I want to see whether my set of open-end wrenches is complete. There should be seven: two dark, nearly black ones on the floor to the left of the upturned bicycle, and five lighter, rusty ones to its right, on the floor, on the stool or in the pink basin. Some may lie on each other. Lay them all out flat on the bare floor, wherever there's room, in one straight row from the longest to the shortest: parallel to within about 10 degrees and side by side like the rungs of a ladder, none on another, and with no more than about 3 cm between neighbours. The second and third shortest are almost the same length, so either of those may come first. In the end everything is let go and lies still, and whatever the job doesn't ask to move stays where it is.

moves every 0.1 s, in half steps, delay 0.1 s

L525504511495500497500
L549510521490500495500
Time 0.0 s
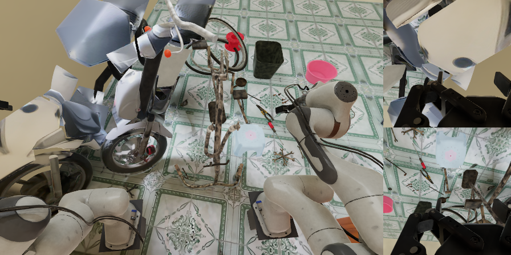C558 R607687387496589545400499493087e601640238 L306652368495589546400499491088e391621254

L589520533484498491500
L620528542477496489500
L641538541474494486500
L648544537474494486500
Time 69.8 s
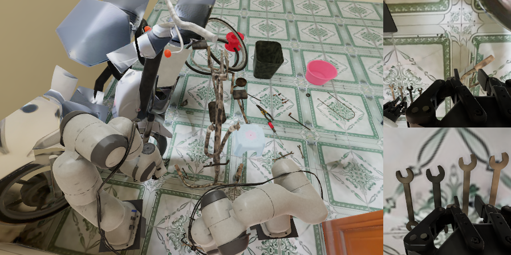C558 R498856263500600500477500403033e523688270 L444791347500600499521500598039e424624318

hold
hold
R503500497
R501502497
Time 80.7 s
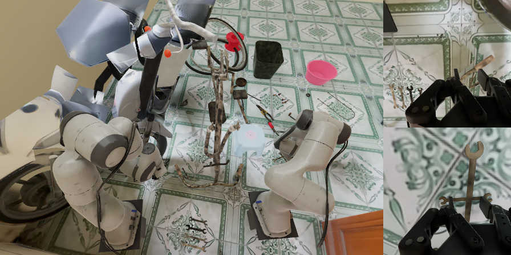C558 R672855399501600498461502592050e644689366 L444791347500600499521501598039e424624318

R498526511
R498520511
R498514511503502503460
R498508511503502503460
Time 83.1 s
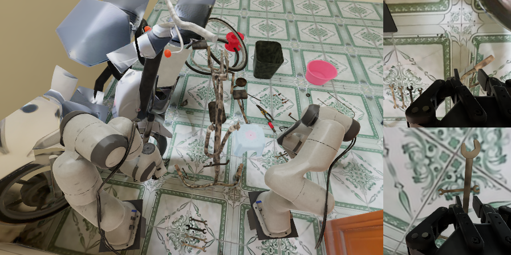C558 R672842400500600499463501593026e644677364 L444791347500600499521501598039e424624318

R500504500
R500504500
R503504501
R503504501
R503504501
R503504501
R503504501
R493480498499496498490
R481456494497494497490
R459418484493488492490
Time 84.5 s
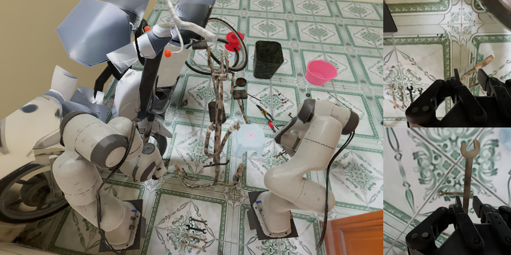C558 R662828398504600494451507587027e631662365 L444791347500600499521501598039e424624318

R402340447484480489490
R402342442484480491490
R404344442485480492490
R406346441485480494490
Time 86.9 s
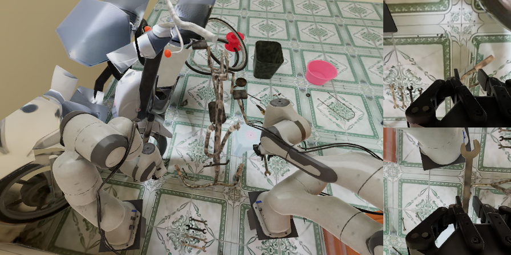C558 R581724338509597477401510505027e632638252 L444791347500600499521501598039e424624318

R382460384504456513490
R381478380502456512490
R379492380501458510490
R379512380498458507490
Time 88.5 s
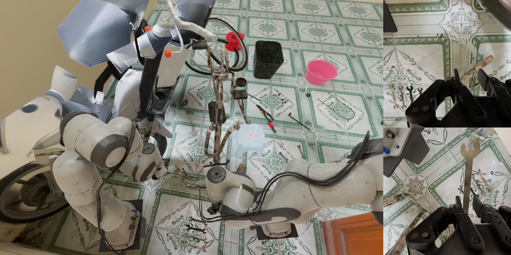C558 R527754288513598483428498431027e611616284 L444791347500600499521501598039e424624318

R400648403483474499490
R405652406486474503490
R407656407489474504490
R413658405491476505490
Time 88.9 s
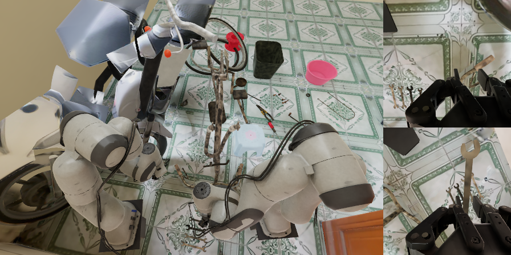C558 R514774277514597482442493419027e575618295 L444791347500600499521501598039e424624318

R417660406494480506490
R422662408498482507490
R427664411503484508490
R432664411508484510490
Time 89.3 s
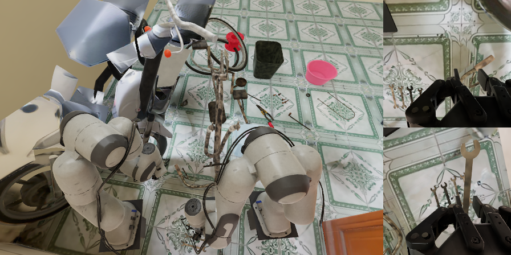C558 R507791267513597482453490412027e551629299 L444791347500600499521501598039e424624318

R434664412511482513490
R437666414513482514490
R440666415514482516490
R441668421516484516490
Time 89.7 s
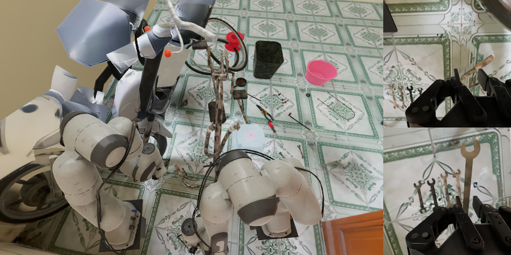C558 R500814253510599488466492406027e534649285 L444791347500600499521501598039e424624318

R443670424517484518490
R448670433517486518490
R450670439517488518490
R457652455513492514490
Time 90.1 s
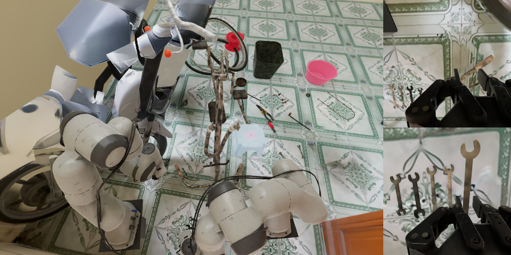C558 R496835243506600496476498403027e529668268 L444791347500600499521501598039e424624318

R460634469509496514490
R465606484506500511490
R466586494503502509490
R470564498503504508490
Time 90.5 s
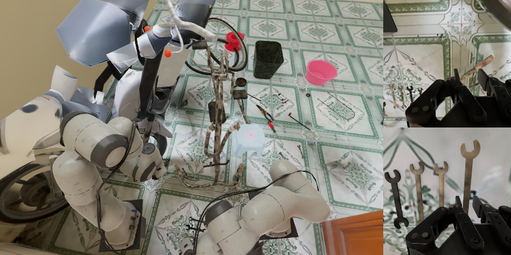C558 R495850239504600500480500402027e528682260 L444791347500600499521501598039e424624318

R473550496501504508490
R477534495501504508490
R481524494501504508490
R484516495501504508514
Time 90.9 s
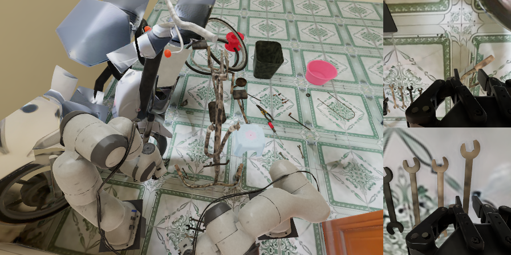C558 R494855240503600500479500402027e527688259 L444791347500600499521501598039e424624318

R484514495501504508507
R486512496502504506507
R486512496502504506500
R489512498502502506500
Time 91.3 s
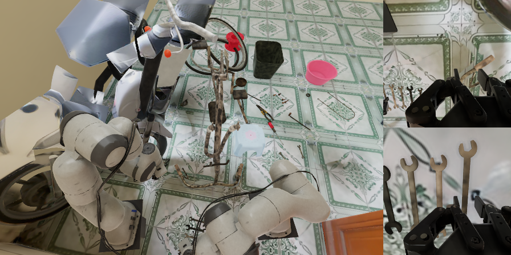C558 R493856239503600500479500402033e527689259 L444791347500600499521501598039e424624318

R493512498
R497510499
R500506500
hold
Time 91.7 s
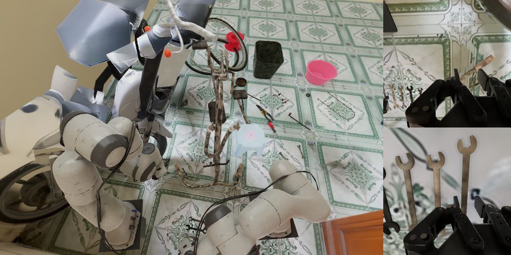C558 R492857239500600500478500402033e528691258 L444791347500600499521501598039e424624318

hold
hold
hold
hold
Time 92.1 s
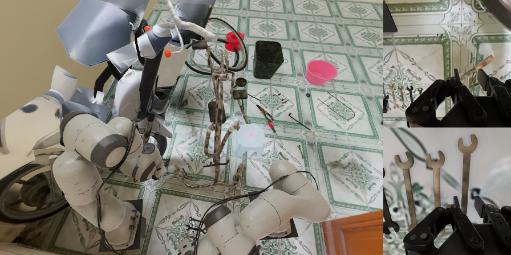C558 R491857239500600500478500402033e528690257 L444791347500600499521501598039e424624318

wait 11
R504498499
R504498499
R504478499
R502458499
R505426509499502496500
R510398518496502495500
R522366539494504489500
R533342559493504485500
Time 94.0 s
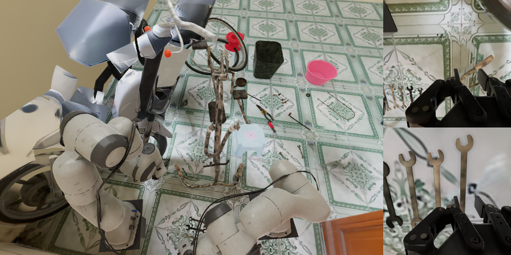C558 R490849240500600498476499403033e528682262 L444791347500600499521501598039e424624318

R545330576491506480500
R552324586489506479500
R561326591489506479500
R567330593489506479500
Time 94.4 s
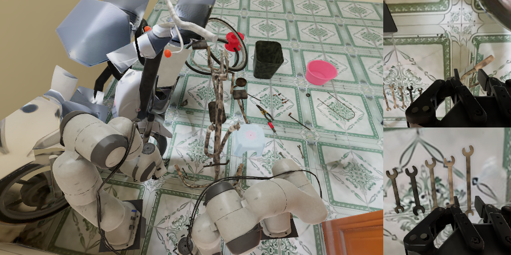C558 R493828250509599492470495405033e528663277 L444791347500600499521501598039e424624318

R573334591491506480500
R574336589491506480500
R578338586492506482500
R579340583492508484500
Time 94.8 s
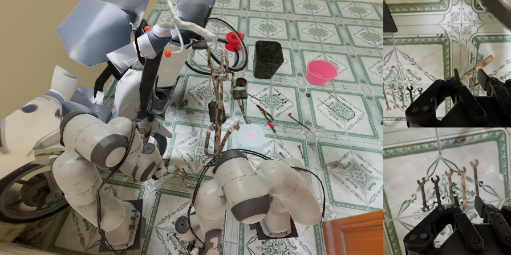C558 R501807263518597487465494407033e537643294 L444791347500600499521501598039e424624318

R580342581495510485500
R583344577497510486500
R586344572499512490500
R587346570501512491500
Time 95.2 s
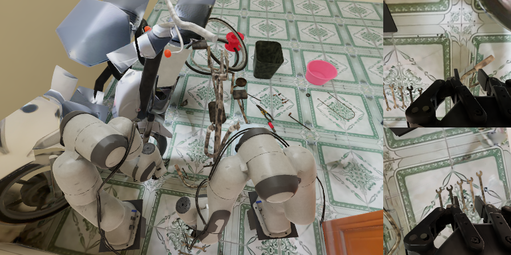C558 R510787275526595483458495409033e555627301 L444791347500600499521501598039e424624318

R592346566502512493500
R594348565504512494500
R596350560506514498500
R598352560507514502500
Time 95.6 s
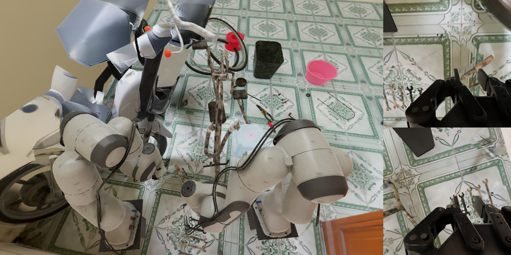C558 R520769284530594482453499412033e576617297 L444791347500600499521501598039e424624318

R602356558506516504500
R604360558506518506500
R608368556507518508500
R610374556507518508500
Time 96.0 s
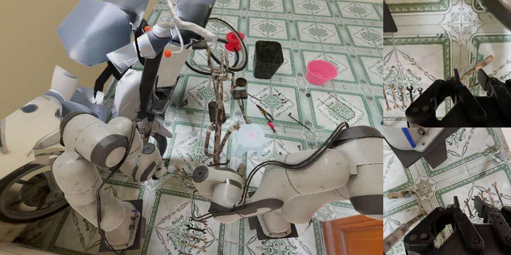C558 R535747295532594484444505417033e610616286 L444791347500600499521501598039e424624318

R613384561508520510500e721602393
R615392565508520512500e699622390
R619406570508522512500
R620418573506522513500
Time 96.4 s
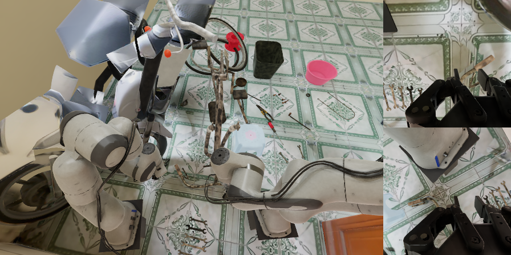C558 R552730306530594486435510425033e635627273 L444791347500600499521501598039e424624318

R621436577504522511500
R621452582501522510500
R618472587499524509500
R615486590494524506500
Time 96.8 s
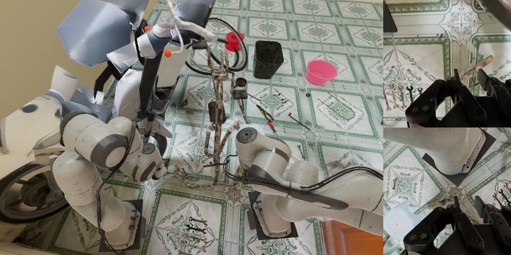C558 R568722318527595487425512435033e646640261 L444791347500600499521501598039e424624318

R612504593491524505500
R608516594488522502500
R602532596487522500500
R595544601487520500500e403404539
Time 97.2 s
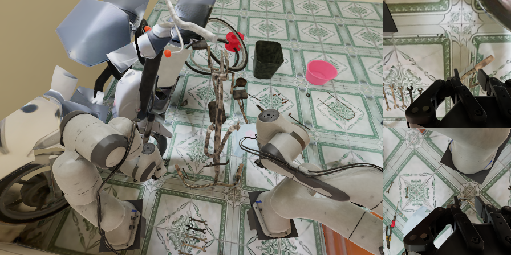C558 R590722336525595483415513448033e640643251 L444791347500600499521501598039e424624318

R592556604486520496500
R593564608484520495500
R594570610483520493500
R595576611483518493500
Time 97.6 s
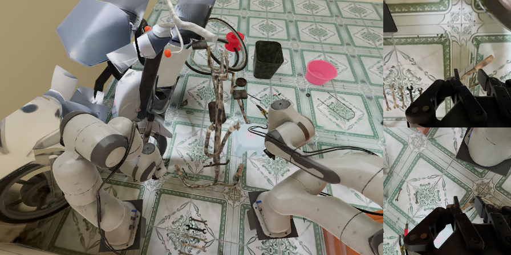C558 R605730349524595479410514459033e629632257 L444791347500600499521501598039e424624318

R596584609485518492500
R600592608484516491500
R603602605486514490500
R606608601490514489500
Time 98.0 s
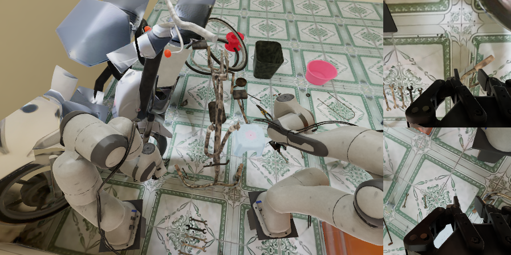C558 R618742363524593473406516469033e618619279 L444791347500600499521501598039e424624318

R609614596492512490500
R612618593494510489500
R614622588496508489500
R616626585499508490500
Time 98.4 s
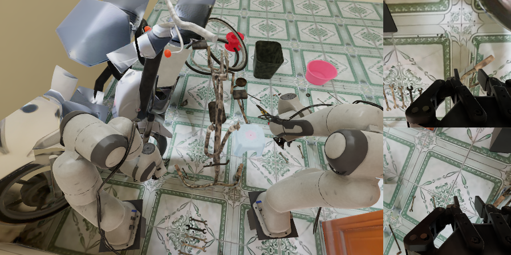C558 R633757374526592471405519476033e609615306 L444791347500600499521501598039e424624318

R614630582499508492500
R615632579502508493500
R617634577504506494500
R619634576505504496500
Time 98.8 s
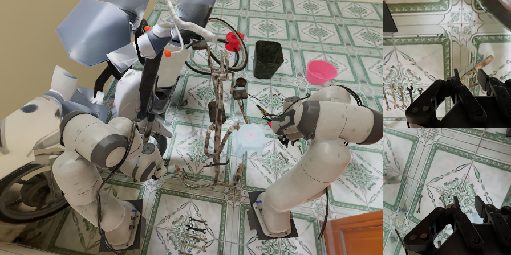C558 R648774383526593472404521482033e602622333 L444791347500600499521501598039e424624318

R616636575508504499500
R615636573509504501500
R617634572512502504540
R617634572513502506540
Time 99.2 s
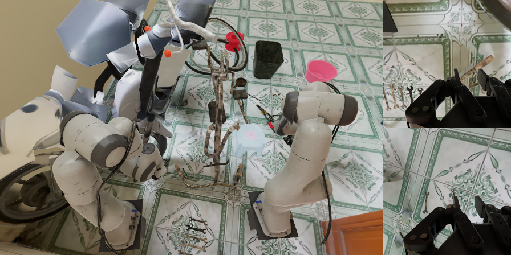C558 R662789389525593474403522486035e605634352 L444791347500600499521501598039e424624318

R617632572516502509540
R620630573517504513540
R620630573520504514532
R621628575522502516523
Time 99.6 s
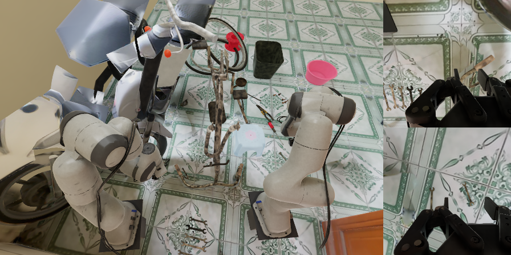C558 R680808396518596480402516491074e622652362 L444791347500600499521501598039e424624318

R621630575523502518513
R619632576523502519500
R614632573523502519500
R608632569522502520500
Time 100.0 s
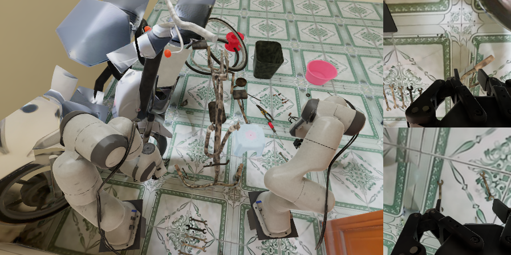C558 R697825403509599490401508494087e642668361 L444791347500600499521501598039e424624318

R584618560516502516500
R561604555513500513500
R533574548509500508500
R514546542508498504500
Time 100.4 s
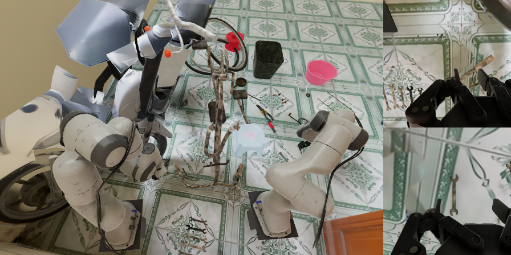C558 R708839406502600495400502496087e654684357 L444791347500600499521501598039e424624318

R504524537505498503500
R501510529
R502504525
R503504520
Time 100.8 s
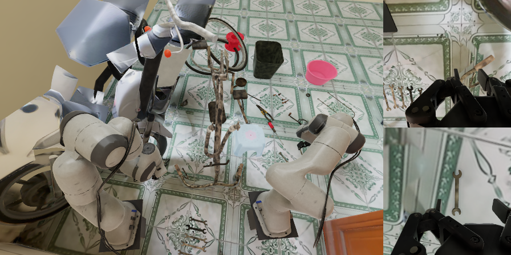C558 R708842409501600497400501496087e655689357 L444791347500600499521501598039e424624318

R501504515
R499506509
R499506504
R498504501
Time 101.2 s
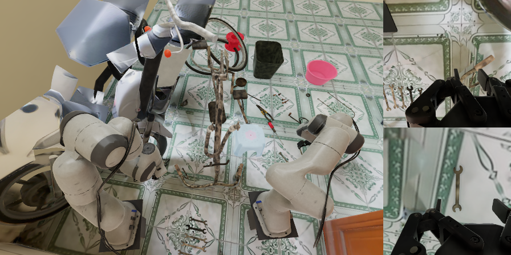C558 R708842411500600498400500496087e655690357 L444791347500600499521501598039e424624318

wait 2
R503496497
R503496497
R503496497
R501498497
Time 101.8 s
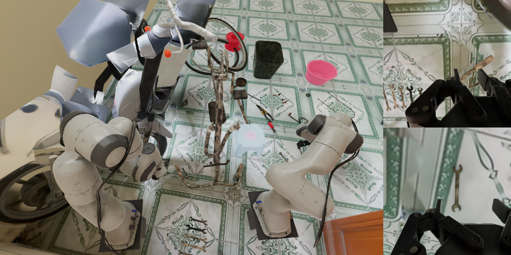C558 R708843411501600498400500495087e654691358 L444791347500600499521501598039e424624318

hold
hold
hold
R504514499500500500460
R508532499503500501460
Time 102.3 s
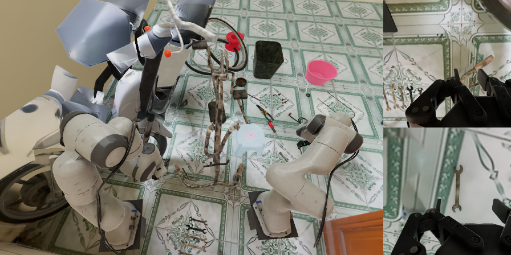C558 R708842411501600498400501495085e654692358 L444791347500600499521501598039e424624318

R513552502503500501461
R518570502505498503471
R516572505505500503482
R515568506505500503492
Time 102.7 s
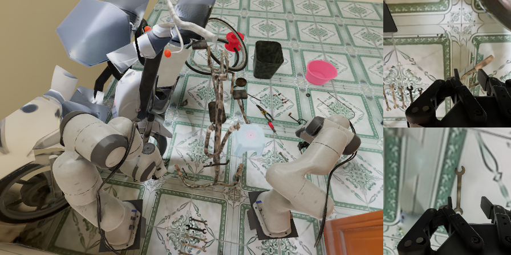C558 R709847410501600497400501495049e655696358 L444791347500600499521501598039e424624318

R511558507
R508546510
R508536510
R506528511
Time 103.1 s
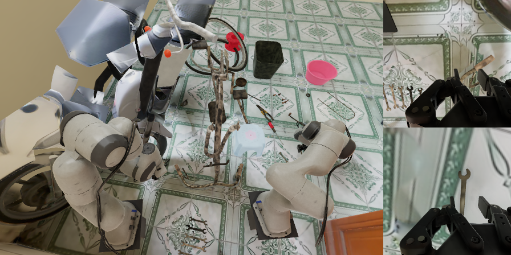C558 R710855410501600498400501494046e655704357 L444791347500600499521501598039e424624318

R505526509
R504524507
R504524507
R504524505
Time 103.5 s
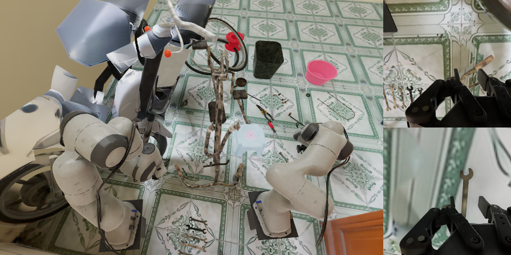C558 R710858410501600498400501494046e654707357 L444791347500600499521501598039e424624318

R504520505
R504516505
R501512504505502503460
R501508502505502503460
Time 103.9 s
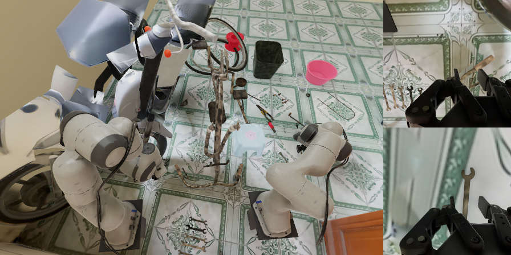C558 R710858411501600498400501494044e654708357 L444791347500600499521501598039e424624318

R501506502505502503460
R499506498503500503466
R499486496503500503476
R499466496503500503477
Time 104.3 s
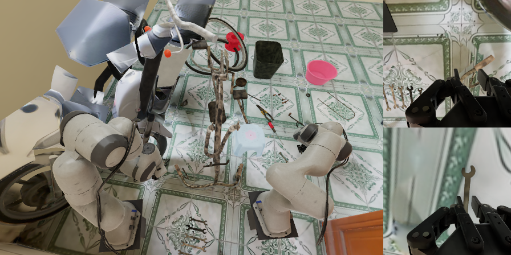C558 R711858411501600498400501494023e654708357 L444791347500600499521501598039e424624318

R499440496503502503477
R496416495503502503477
R493414492
R488420489
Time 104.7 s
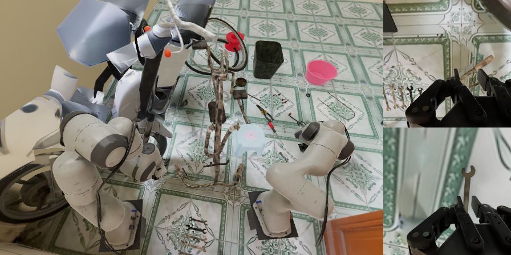C558 R712851413502600499400502494023e655703357 L444791347500600499521501598039e424624318

R484444484
R482464483
R482480483
R485488486
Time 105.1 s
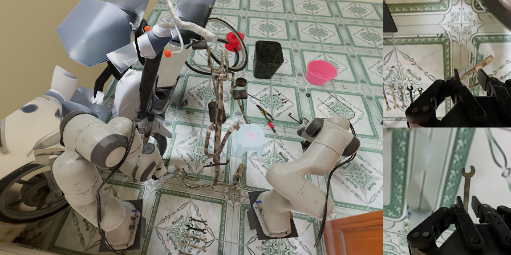C558 R712846412501600498400501495023e655696357 L444791347500600499521501598039e424624318

R486490490
R489488491
R492488494
R494490496
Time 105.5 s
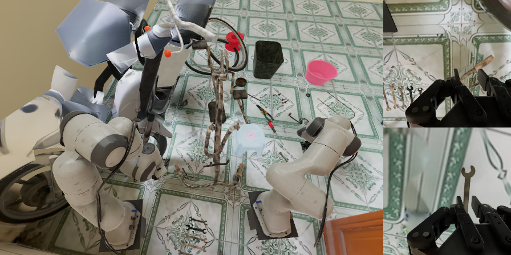C558 R711845411500600499400500495023e656695357 L444791347500600499521501598039e424624318

R497492497
hold
hold
R501504502
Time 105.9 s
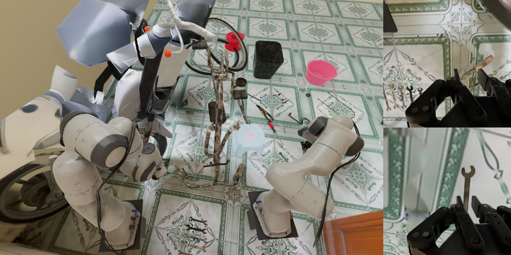C558 R710844411499600500400499495023e656693356 L444791347500600499521501598039e424624318

R503506501
R504504501
R504504501
R504504501
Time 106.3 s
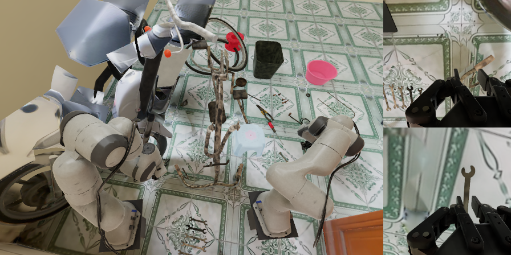C558 R710844411499600500400499495023e656693356 L444791347500600499521501598039e424624318

R504504501
R504504501
R504504501
R490482497499500496490
R478458493496498495490
R446426478490498491490
R417396467485498488490
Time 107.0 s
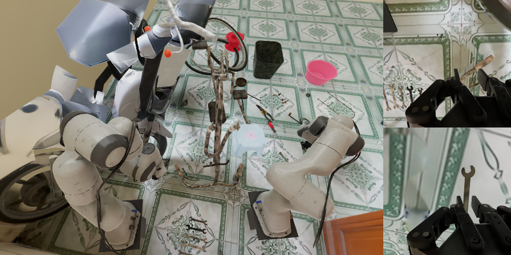C558 R709842411501600500400501493023e654688357 L444791347500600499521501598039e424624318

R392372456480498486490
R375360447478498486490
R369354437478498486490
R368356429480498486490
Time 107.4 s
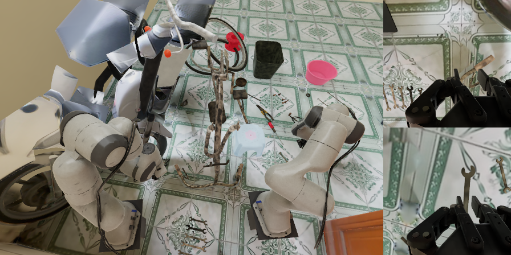C558 R695827408508599492401507489022e642672362 L444791347500600499521501598039e424624318

R371358423481500487490
R373362423483500487490
R375364424484500489490
R373366425484498491490
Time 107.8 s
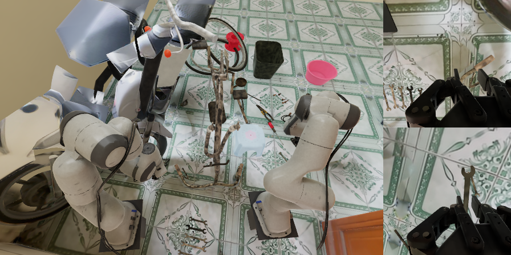C558 R678810401516597484402513484022e625653362 L444791347500600499521501598039e424624318

R373366425485498492490
R375366424485500494490
R375366424486500496490
R377368423487500498490
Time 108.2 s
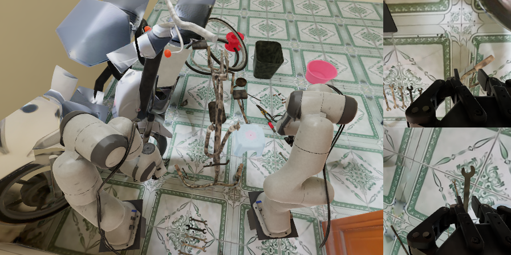C558 R661794394521595478404516479022e610638354 L444791347500600499521501598039e424624318

R377368423487498500490
R379370423490498501490
R378370421492498503490
R379372418493496504490
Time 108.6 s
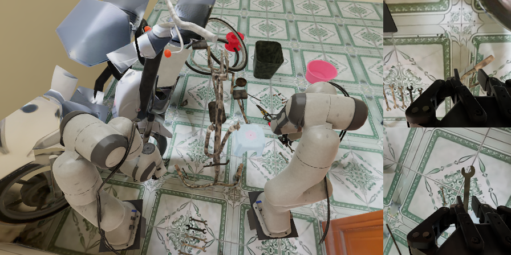C558 R644778386523593473405516474022e603624337 L444791347500600499521501598039e424624318

R381374416494496506490
R380376414496494508490
R381378411499494509490
R381380409499492509490
